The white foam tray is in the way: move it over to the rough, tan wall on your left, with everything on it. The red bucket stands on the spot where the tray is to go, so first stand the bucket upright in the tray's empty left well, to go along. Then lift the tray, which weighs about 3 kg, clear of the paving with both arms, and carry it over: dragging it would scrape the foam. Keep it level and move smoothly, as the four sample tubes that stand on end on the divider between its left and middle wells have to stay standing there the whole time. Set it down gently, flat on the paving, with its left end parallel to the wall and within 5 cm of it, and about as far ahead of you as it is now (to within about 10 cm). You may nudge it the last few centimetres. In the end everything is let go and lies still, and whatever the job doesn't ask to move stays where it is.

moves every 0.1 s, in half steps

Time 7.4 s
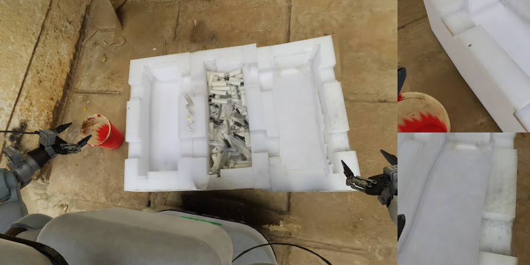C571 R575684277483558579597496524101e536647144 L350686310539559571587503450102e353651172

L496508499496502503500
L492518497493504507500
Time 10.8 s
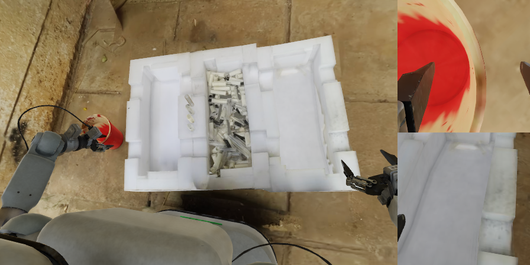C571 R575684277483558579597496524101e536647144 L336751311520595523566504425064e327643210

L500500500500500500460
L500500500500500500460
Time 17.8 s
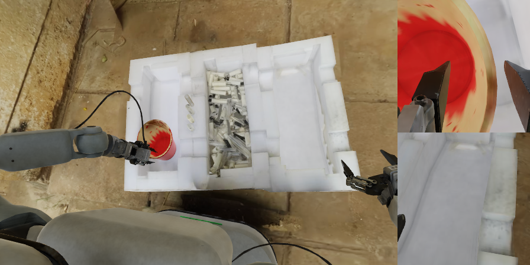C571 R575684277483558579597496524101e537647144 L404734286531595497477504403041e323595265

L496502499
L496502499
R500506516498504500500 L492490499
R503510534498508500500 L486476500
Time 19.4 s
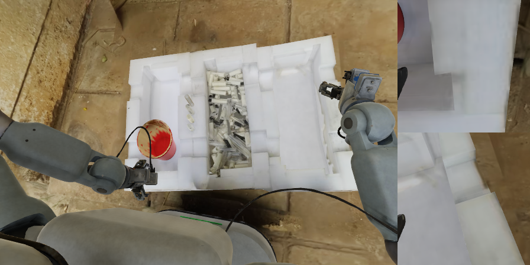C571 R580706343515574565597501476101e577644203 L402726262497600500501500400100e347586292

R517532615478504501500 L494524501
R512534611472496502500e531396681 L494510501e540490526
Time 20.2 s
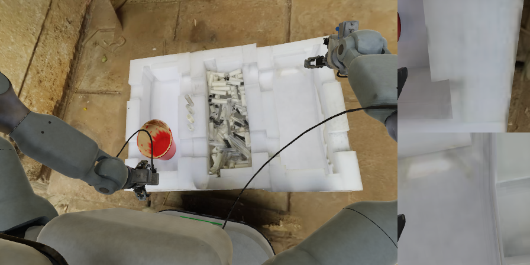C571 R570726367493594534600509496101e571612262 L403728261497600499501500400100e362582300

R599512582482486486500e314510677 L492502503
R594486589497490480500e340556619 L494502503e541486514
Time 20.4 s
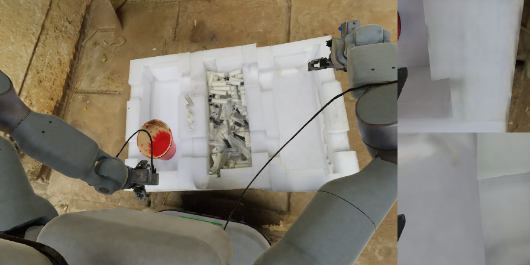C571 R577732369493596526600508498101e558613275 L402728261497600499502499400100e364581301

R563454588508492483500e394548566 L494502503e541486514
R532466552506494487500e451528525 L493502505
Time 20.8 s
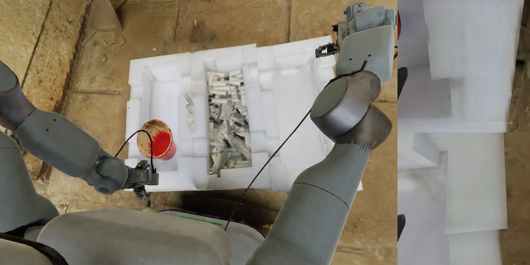C571 R582727378498596529600502501101e548618281 L402728261496600500501500400100e367580302

L496502503
L496502503
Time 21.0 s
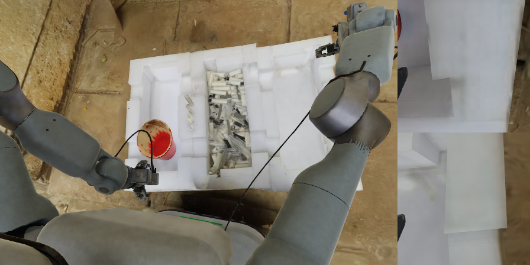C571 R582727378498596529600502501101e548618281 L402728262496600500501500400100e367580302

hold
hold
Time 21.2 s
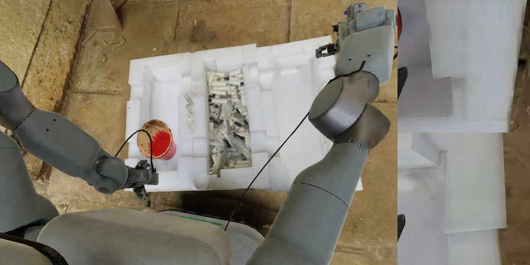C571 R582727378498596529600502501101e547618281 L402728262496600500502500400100e367580302

hold
Re508496497
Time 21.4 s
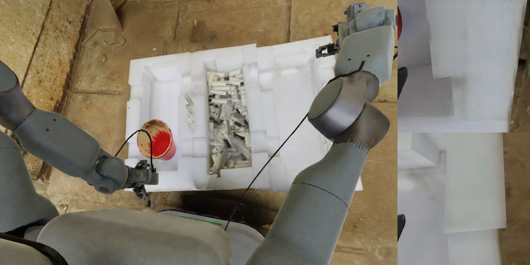C571 R582727378498596529600501501101e547618281 L402728262496600500502500400100e367580302

Re508496497
Re508496497
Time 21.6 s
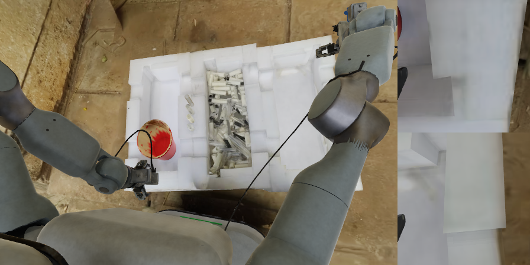C571 R583727378498596529600501501101e547618281 L402728262496600500502500400100e367580302

R500506500504500501500 L500510500
R500512500510502501500 L500522500
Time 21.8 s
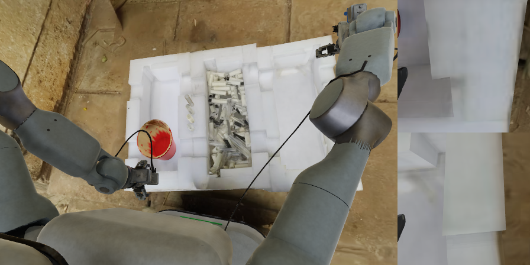C571 R583727378498595530600501501101e548618281 L402729262496600500502500400100e368581303

R498526498520502501500 L500538502e527536516
R486538500527500502500 L501548504e531546518
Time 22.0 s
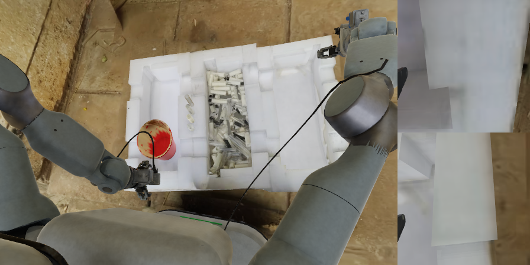C571 R585730380500591541600500500101e554613278 L402733262497600499502500400100e370585304

R481550493527498504500 L496554503
R483548494531498504500 L496554501
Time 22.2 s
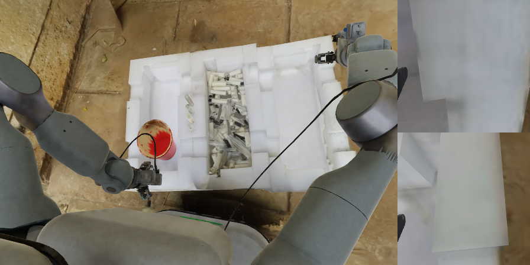C571 R584734380499586551600500501101e557613276 L401739262496600499502499400100e372590306

R491544495525500502500 L500546502
R491542493517502504500 L501538504
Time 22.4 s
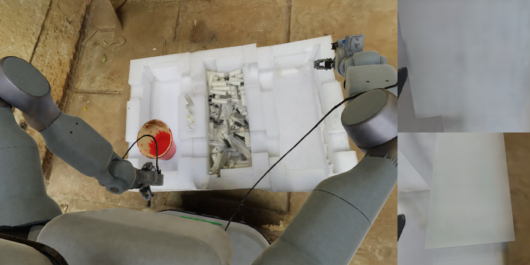C571 R583738380499582557600501501101e559616274 L401743261496600499502499400100e373594306

R492534511512500502500 L503530504
R500534516508500499500 L503526504
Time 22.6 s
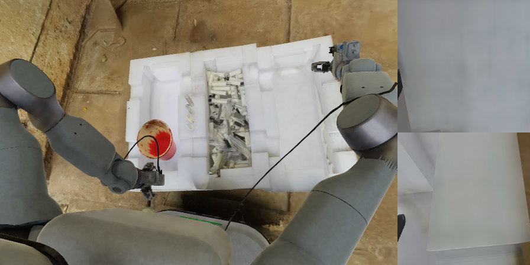C571 R582742380498580560600502501101e558620273 L401746262496600499502499400100e374597307

R503528522 L503514504
R503524524 L503506504
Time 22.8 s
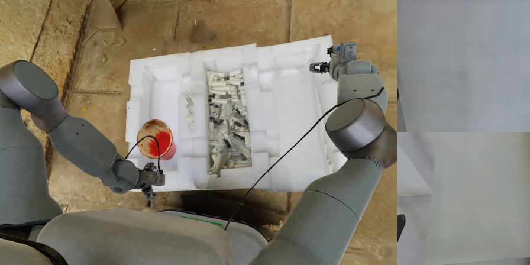C571 R581745382498579561600501501101e554626274 L401747262496600499502500400100e374598307

R506512515502502500460 L504500501500500500460
R509500507502502500460 L504500501500500500460
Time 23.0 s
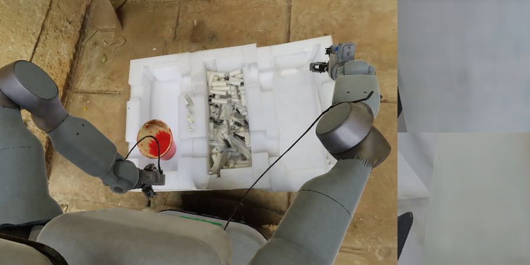C571 R582746384498579561600501501082e552629274 L401747262496600499502500400084e374598307

R508494503500502500460 L504500501500500500460
R502498502500500500460 L502500500500500500460
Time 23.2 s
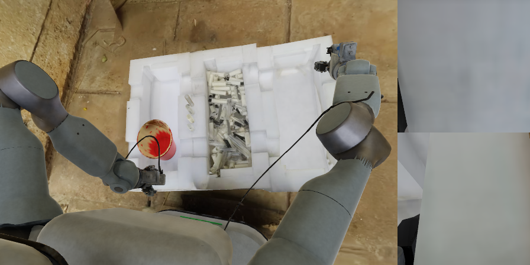C571 R582746383499579561600501501060e552629274 L401747262496600499502500400077e374598307

R500498502500500500460 L502500500500500500460
R503498504502500500460 L502500500500500500460
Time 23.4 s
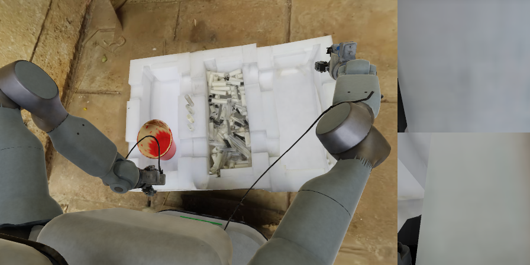C571 R582746383498579561600502501055e552630274 L401747262496600499502500400077e374598307

R503498504502500500460
R503498504502500500460
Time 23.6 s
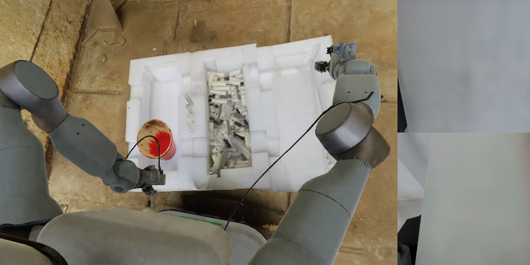C571 R582746384498579561600502501056e552630274 L401747262496600499502500400077e374598307

R502498502
R502498502
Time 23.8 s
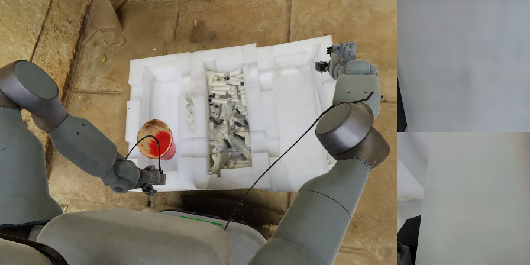C571 R582746384498579561600502501056e552630274 L401747262496600499502500400077e374598307

R502498502
R502498502
R502498502
R502498502
R502498502
R502498502
R502490502 L502492500
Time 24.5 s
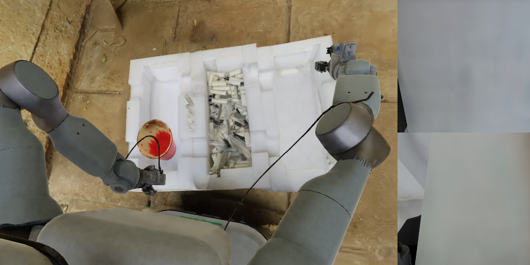C571 R582746384498579561600502501055e552629274 L401747262495600499502499400077e374598307

R502484502 L502486500
R502468502 L502470500
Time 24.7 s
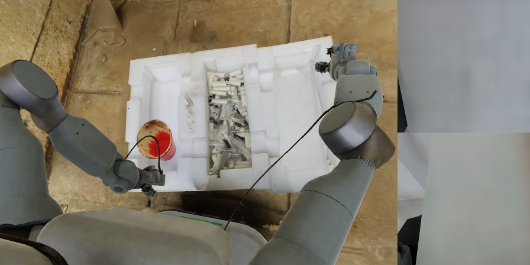C571 R582746382499580560600501501055e554627274 L401746261495600499502499400077e374597307

R501454508 L502460502
R498442516 L505456507
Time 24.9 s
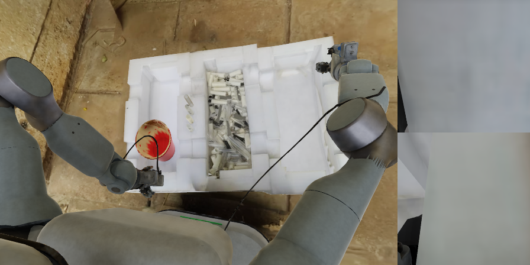C571 R582744381499580559600501501055e556624274 L400743261495600498502498400077e373595306

R499438520 L505456509
R499448518 L505464507
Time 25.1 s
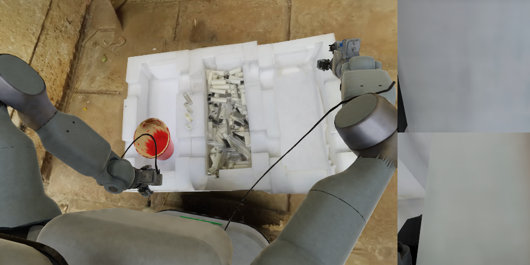C571 R582739382499580560600501501055e558618274 L400739261495600499502499400077e372590306

R498458516 L505472505
R498470516 L505484505
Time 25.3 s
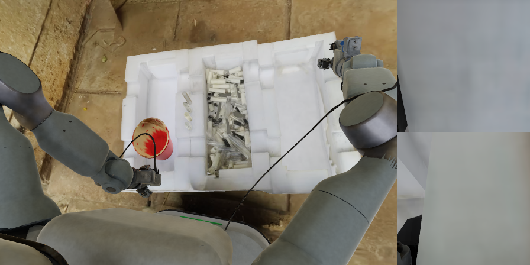C571 R582738381499580560600501501055e559616273 L400737261495600498502498400077e372588306

R501474518 L505492507
R501478518 L505496507
